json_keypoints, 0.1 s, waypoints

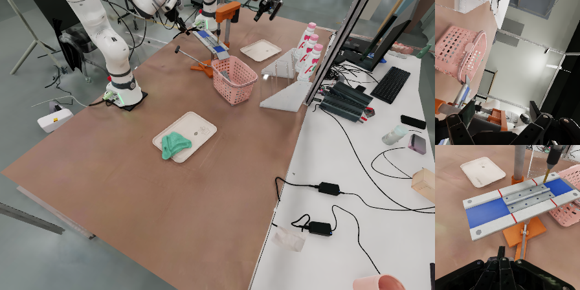R 121 -24 226, 52 33 -78, 54 -84 1, 0. L 499 207 353, 1 -100 0, 34 1 94, 88. Camera 845 -1154 858, -22 54 -81, 90 44 5
{"right": {"points": [57.6, -64.0, 319.7, 115.0, -15.6, 225.5, 126.1, -32.6, 225.7]}, "left": {"points": [497.1, 326.7, 352.8, 517.1, 207.1, 403.8, 480.2, 206.4, 302.3]}}

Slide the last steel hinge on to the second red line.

{"right": {"points": [64.1, -50.6, 321.1, 125.5, 1.7, 231.7, 136.6, -15.0, 231.8]}, "left": {"points": [496.5, 326.7, 353.5, 517.3, 206.9, 403.7, 480.1, 206.6, 302.3]}}
